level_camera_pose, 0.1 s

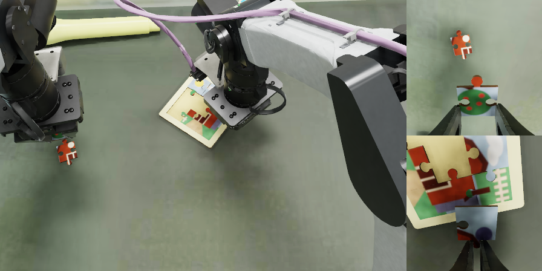R 36 679 331, -2 100 2, 76 0 65, 5. L -223 593 268, -1 100 -1, 98 1 19, 28. Camera 718, -3 92 40, 100 3 0
R509670333498600502576500565005 L444648317499600499598501519028

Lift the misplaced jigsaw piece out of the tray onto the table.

R515669331496600506599503514000 L444648317499600499598501519024
